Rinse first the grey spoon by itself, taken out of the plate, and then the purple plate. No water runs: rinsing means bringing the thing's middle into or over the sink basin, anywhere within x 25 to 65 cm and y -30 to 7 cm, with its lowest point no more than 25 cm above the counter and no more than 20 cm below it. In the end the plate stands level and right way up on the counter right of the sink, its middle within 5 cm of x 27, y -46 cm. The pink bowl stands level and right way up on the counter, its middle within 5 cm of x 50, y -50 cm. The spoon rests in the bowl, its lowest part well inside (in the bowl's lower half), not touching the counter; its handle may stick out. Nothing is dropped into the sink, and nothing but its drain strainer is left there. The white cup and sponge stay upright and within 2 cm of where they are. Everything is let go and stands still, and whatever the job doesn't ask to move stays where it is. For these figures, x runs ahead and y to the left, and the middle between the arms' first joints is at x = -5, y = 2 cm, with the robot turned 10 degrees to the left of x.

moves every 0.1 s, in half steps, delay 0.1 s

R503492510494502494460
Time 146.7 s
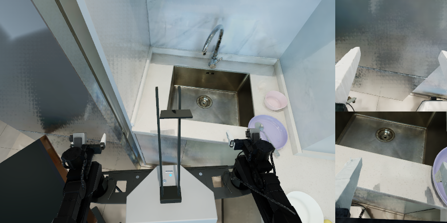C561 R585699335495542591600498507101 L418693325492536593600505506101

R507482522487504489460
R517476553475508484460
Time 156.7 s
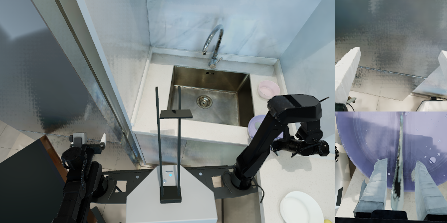C561 R631720328496589545596491527034 L418693325492536593600505506101

R498518502
R498510500
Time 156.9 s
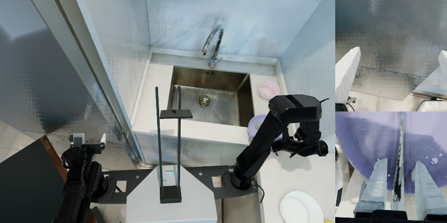C561 R631722328496589545596491527034 L418693325492536593600505506101

R498504500
hold
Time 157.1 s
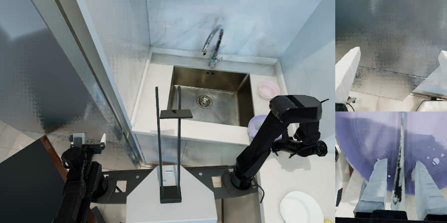C561 R631723328495589545596491527034 L418693325492536593600505506101

hold
hold
R498502502500500500467
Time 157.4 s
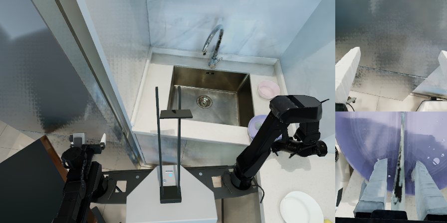C561 R631723328495589545596491527034 L418693325492536593600505506101

R498502502500500500467
R498500500500500500482
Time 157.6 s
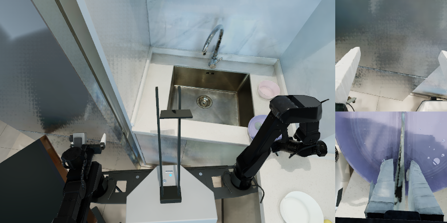C561 R631723328495589545596491527015 L418693325492536593600505506101

R498500500500500500489
R500500500500500500489
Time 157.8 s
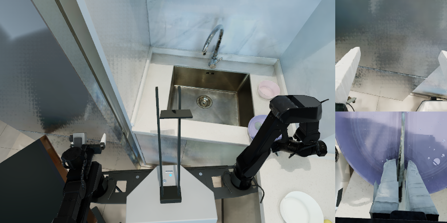C561 R631723328495589545596491527012 L418693325492536593600505506101

R500500500500500500489
R498482500
R498462500
R491434513
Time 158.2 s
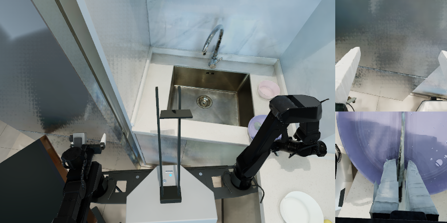C561 R630721328493589545596493527012 L418693325492536593600505506101

R482416529498504496490
R456432561495506492490
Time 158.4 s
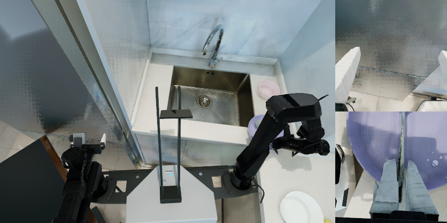C561 R628715330493589546597495525012 L418693325492536593600505506101

R434458586493506489490
R413476601495496488490
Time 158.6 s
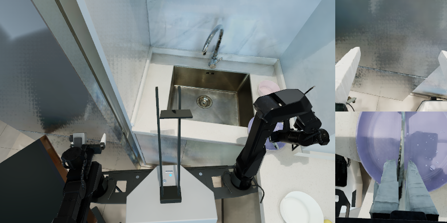C561 R624710336495590543598497517012 L418693325492536593600505506101

R409482604499494488490
R405488606501492488490
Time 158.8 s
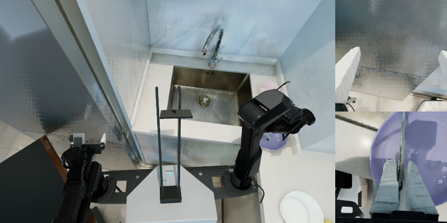C561 R617709345499592539599496513012 L418693325492536593600505506101

R401492606501492492490
R395500605500496498490
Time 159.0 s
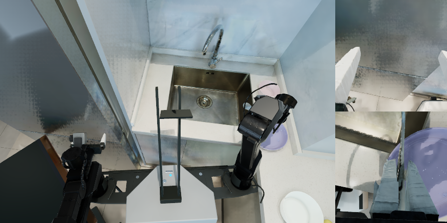C561 R609709354503593538599492511012 L418693325492536593600505506101

R393506609500496500490
R397522598496496502490
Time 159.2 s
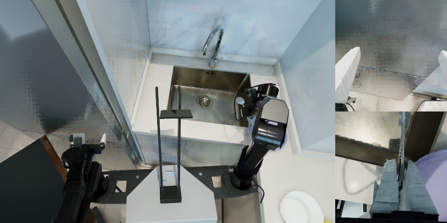C561 R601709364506593537599490508012 L418693325492536593600505506101

R404534586494496502490
R428534561492498501490
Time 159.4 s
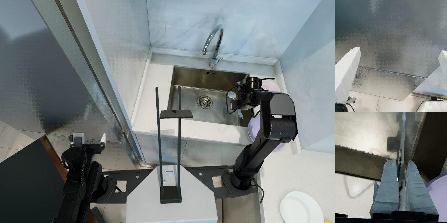C561 R591710373506593537599491508012 L418693325492536593600505506101

R447530545494498502490
R476518523
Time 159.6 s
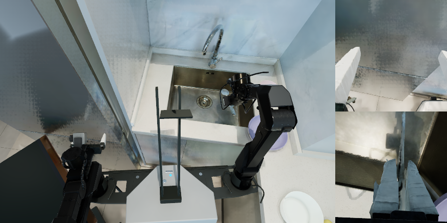C561 R585713379505593536599492508012 L418693325492536593600505506101

R491508509
hold
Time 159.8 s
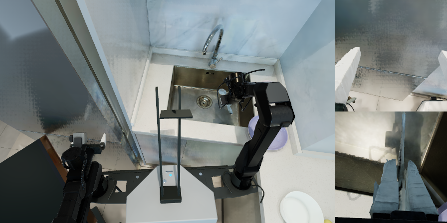C561 R583714380505594534599492509012 L418693325492536593600505506101

hold
hold
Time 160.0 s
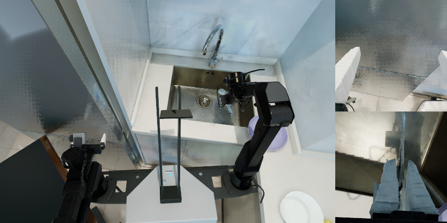C561 R583714380505594534599492509012 L418693325492536593600505506101

hold
hold
hold
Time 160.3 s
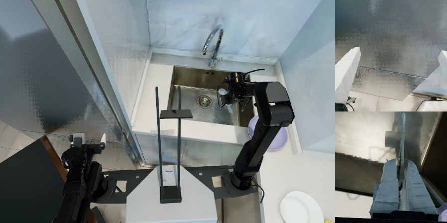C561 R583714381505594535599491509012 L418693325492536593600505506101

hold
R534486504500504500490
R570470507500508500490
R605456513502516498490
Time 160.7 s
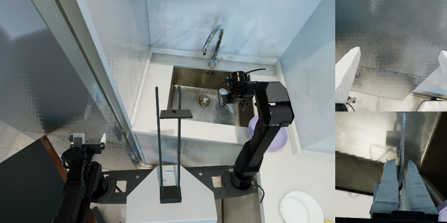C561 R586713381505594533599492508012 L418693325492536593600505506101

R619450516502518498490
R629456514502518498490
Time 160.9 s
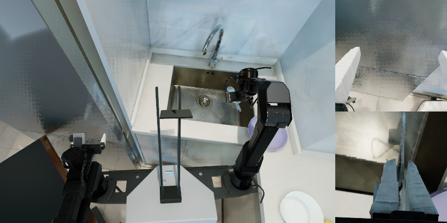C561 R596709382506594534600492504012 L418693325492536593600505506101

R633468515500520498490
R636486511498520498490
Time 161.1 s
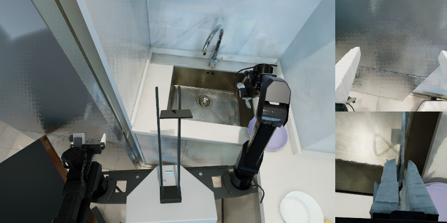C561 R608704384508594535600492499012 L418693325492536593600505506101

R635496513498520498490
R630506508498520500490
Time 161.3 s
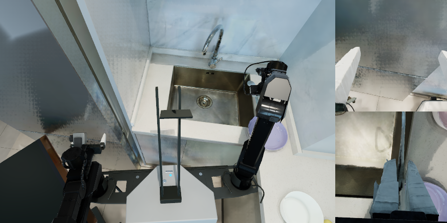C561 R620701385511593534599491493012 L418693325492536593600505506101

R624510508498518502490
R596514504496514502490
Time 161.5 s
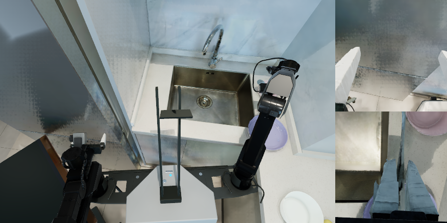C561 R632701387513593534599491487012 L418693325492536593600505506101

R572514503496510502490
R536512500
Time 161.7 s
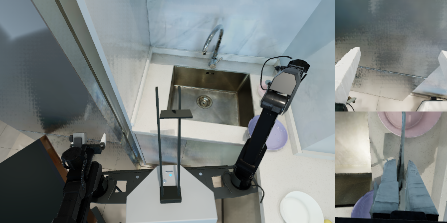C561 R640701387515594532598491483012 L418693325492536593600505506101

R516506499
R504504498
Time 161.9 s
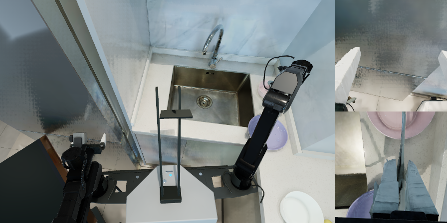C561 R643702387515594531598491481012 L418693325492536593600505506101

hold
hold
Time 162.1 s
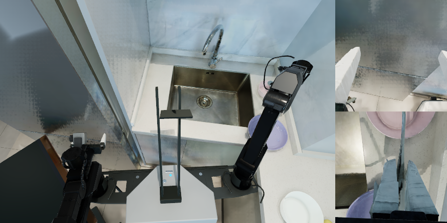C561 R643703387514594531598491481012 L418693325492536593600505506101

R504520506492498501490
R507544512482498503490
R505556512480498505490
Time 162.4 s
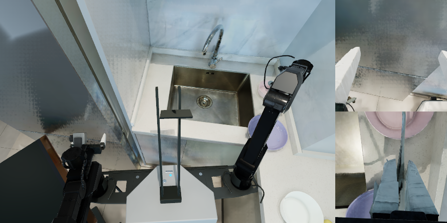C561 R644703388515595529598490482012 L418693325492536593600505506101

R503558508480500507490
R502544504486500505490
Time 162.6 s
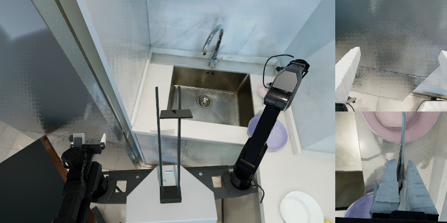C561 R645708389513597522598491483012 L418693325492536593600505506101

R500534504490498503490
R500526502492498501490
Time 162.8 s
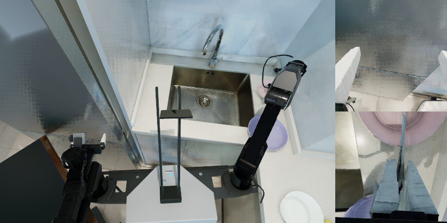C561 R645712389512598518598491483012 L418693325492536593600505506101

R500522504494498502490
R500514500
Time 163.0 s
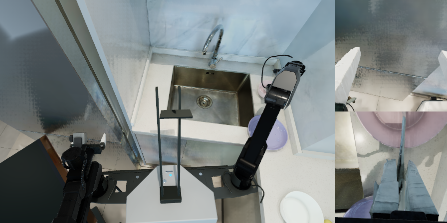C561 R645713390511598516598492484012 L418693325492536593600505506101

R500508500
hold
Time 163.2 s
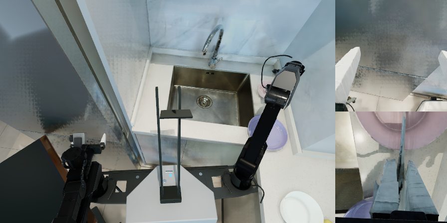C561 R645714390511598516598492484012 L418693325492536593600505506101

hold
hold
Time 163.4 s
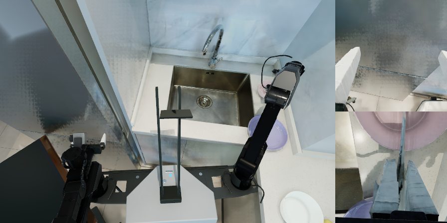C561 R645715390511598515598492484012 L418693325492536593600505506101

hold
R498502498500500500517
R500504500500500500517
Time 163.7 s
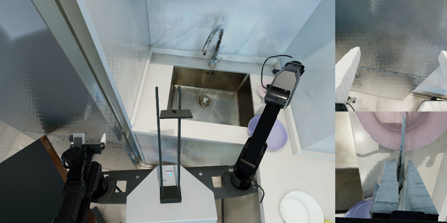C561 R645715390511598515598492484013 L418693325492536593600505506101

R500504500500500500513
hold
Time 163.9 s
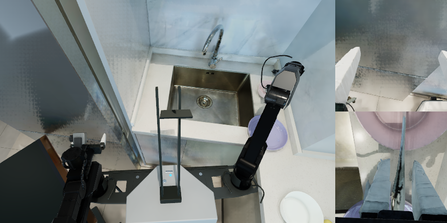C561 R645715390511598515598492484027 L418693325492536593600505506101

hold
hold
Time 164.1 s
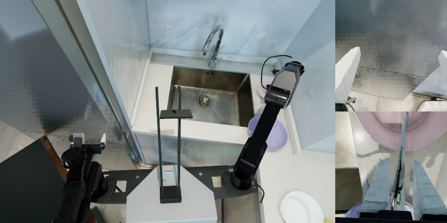C561 R645715390511598515598492484028 L418693325492536593600505506101

R494466496
R489430491
R464422466498498494500
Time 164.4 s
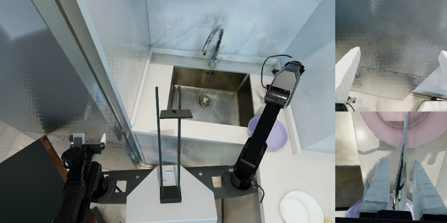C561 R644712389510599514599492485028 L418693325492536593600505506101

R442432440497498488500
R417454418495498486500
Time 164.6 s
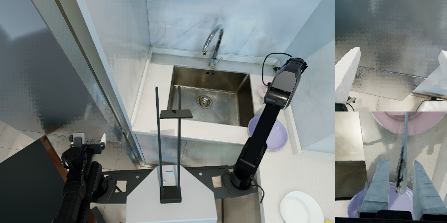C561 R641707385512599511598490485028 L418693325492536593600505506101

R407464420497494486500
R403474414495494486500
